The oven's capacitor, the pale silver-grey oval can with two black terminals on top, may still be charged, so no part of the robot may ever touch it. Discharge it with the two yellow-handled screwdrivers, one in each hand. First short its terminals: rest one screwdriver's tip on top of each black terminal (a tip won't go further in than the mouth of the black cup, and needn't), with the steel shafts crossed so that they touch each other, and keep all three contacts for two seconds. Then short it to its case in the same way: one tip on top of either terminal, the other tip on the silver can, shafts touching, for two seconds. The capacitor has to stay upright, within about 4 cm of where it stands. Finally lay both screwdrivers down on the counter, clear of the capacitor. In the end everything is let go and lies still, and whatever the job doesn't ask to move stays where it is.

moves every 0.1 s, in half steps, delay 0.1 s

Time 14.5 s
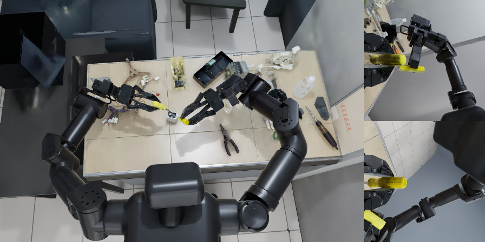C572 R499758333418521447445445563022e587721309 L475761350594502467468526409022e389750293

R504504506 L498504498
R502506502 L500504498
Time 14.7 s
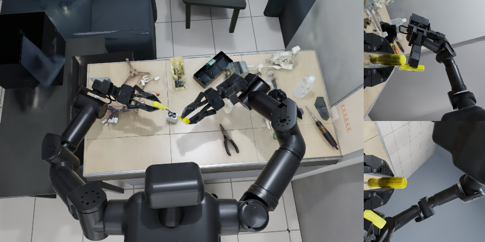C572 R499758333418519447446445564022e586722309 L475761350594502467468526409022e389750293

R502504500 L500504498
R502504500 L500504498
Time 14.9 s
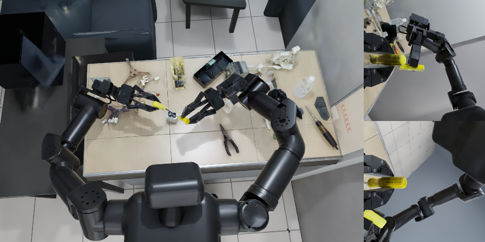C572 R499758333418520446446445563022e586722309 L475761350594502467468526409022e389750293

R502504500
R502504500
R502504500
R502504500
R502504500
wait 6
